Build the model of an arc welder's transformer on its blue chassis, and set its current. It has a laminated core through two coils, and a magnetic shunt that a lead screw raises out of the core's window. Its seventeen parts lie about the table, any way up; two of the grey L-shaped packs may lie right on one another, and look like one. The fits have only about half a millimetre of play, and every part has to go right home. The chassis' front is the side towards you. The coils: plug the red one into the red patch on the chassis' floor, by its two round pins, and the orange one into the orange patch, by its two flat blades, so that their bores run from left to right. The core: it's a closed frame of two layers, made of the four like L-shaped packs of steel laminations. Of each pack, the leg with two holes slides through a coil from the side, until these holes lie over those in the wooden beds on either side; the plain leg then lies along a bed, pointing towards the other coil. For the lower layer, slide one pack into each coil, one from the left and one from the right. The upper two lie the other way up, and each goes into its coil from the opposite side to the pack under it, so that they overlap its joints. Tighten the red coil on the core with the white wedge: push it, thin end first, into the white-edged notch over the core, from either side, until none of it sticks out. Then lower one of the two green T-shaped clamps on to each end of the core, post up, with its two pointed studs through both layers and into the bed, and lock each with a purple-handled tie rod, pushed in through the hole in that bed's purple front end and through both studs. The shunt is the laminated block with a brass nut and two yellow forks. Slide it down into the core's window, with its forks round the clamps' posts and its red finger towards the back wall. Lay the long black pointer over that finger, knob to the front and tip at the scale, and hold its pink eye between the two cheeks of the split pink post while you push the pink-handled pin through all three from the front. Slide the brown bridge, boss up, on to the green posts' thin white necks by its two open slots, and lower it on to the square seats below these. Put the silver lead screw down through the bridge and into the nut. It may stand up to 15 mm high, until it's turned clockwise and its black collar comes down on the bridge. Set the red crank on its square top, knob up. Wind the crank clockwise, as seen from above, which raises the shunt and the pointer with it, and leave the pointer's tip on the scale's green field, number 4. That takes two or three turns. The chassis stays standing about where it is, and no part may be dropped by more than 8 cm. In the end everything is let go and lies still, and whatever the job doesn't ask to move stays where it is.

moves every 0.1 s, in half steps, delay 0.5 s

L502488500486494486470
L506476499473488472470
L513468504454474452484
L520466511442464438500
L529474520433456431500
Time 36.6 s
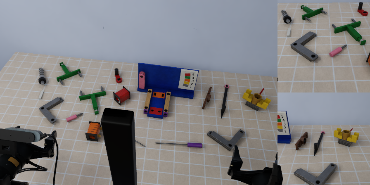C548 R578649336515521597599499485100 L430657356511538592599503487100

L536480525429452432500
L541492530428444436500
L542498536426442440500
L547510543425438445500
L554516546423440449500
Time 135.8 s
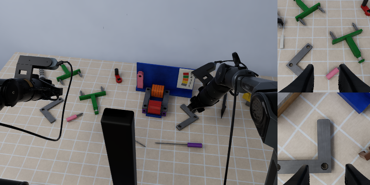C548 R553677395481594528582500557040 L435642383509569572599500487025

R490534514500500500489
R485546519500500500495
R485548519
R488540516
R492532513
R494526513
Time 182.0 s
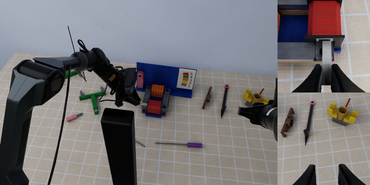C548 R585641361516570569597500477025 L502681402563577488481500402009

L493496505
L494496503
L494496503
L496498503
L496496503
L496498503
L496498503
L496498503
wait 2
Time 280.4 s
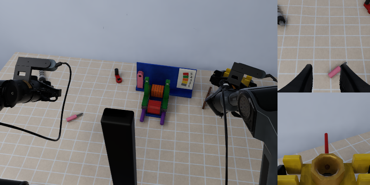C548 R586661416550534580585497448090 L434643383508569572599501488027

R352426470507480503490
R353432466507480505490
R365444464505480505490
R376456466505482505490
R415478487505488503490
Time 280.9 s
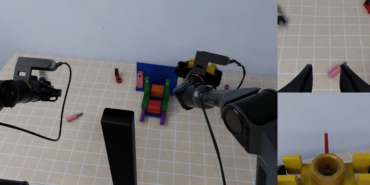C548 R553650417535534587593498464090 L434643383508569572599501488027

R450496504507494503490
R484512515506500501490
R498516514508502501490
R500496512509500503490
R501480508510500502490
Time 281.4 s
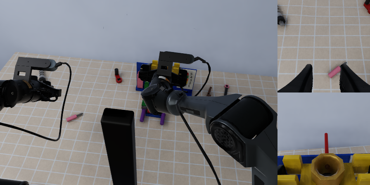C548 R524646410519537591598500480090 L434643383508569572599501488027

R503472508508502501490
R503472506508502501490
R503472506508502501490
R503472506508502501490
R503474506508502501490
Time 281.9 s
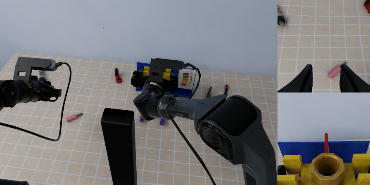C548 R517652410515538591599500483090 L434643383508569572599501488027

R505474505508502501490
R505478503506502501490
R502484502
R502490500
R502494500
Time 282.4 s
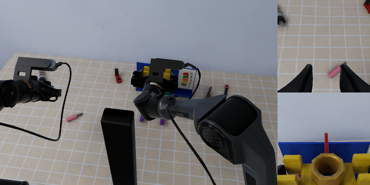C548 R517652411515538591599500484090 L434643383508569572599501488027

hold
hold
hold
hold
R504506499
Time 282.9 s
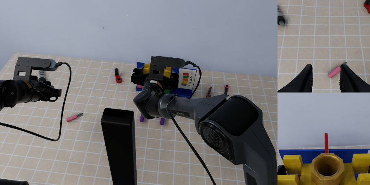C548 R518649411516535592599501483090 L434643383508569572599501488027

R508510497502502500490
R508516497
R506524497
R502530498
R502534498
R502540498
R502542498
R500540500
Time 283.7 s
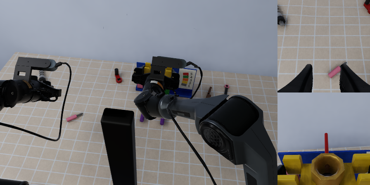C548 R518649411516533593598503482090 L434643383508569572599501488027

R500540500
R502532500
R502524498
R504520497
R504520497
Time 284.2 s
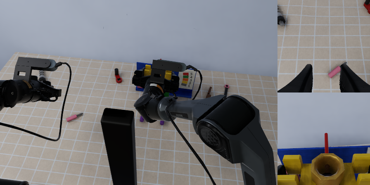C548 R518652412516533593598503482090 L434643383508569572599501488027

R504520497
R504520497
R504516497
R502510498
R500504498
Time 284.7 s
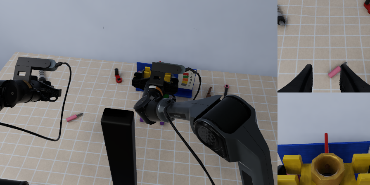C548 R518654412516533593598504482090 L434643383508569572599501488027

hold
hold
R500506498
R499512496
R499516494
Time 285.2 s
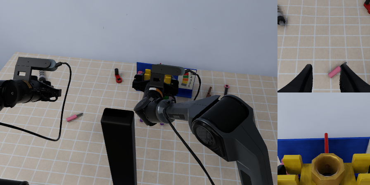C548 R518657412516534593598502482090 L434643383508569572599501488027

R499514496
R497514496
R498518498
R498522498
R499522496
R499518496
R500520498
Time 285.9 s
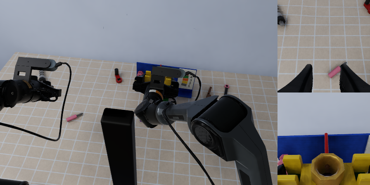C548 R519658411517534593598502482090 L434643383508569572599501488027

R500524498
R499520496
R499518496
R499524496
R499528496
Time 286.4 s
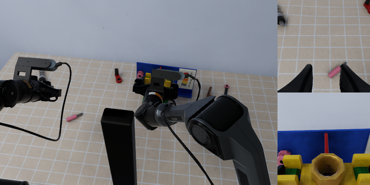C548 R519661411516533593598502482090 L434643383508569572599501488027

R499530496
R499536496494498501490
R497542496492498501490
R499546496492498501490
R499548496490500502490
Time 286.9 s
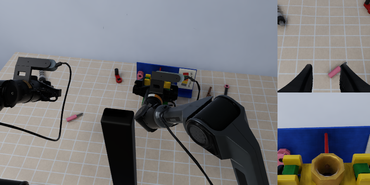C548 R519662411517532593598502482090 L434643383508569572599501488027

R500500500500500500490
hold
R500506500
R500506500
R501510496492500499490
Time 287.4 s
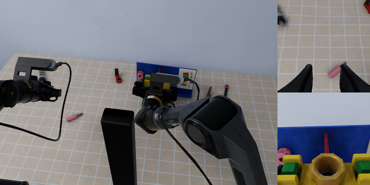C548 R518663412516530594598502482090 L434643383508569572599501488027

R501516492486502500490
R499522494488500500490
R499526494490500502490
R497526494492500503490
R497526494492500503490
R497530494492500501490
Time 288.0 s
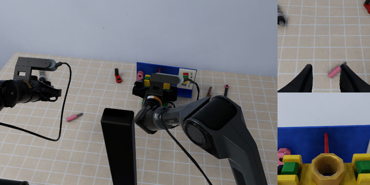C548 R519663411517530594598501482090 L434643383508569572599501488027

R497536494494500503490
R497538494494500503490
R497532494494500503490
R499530494
R499530494
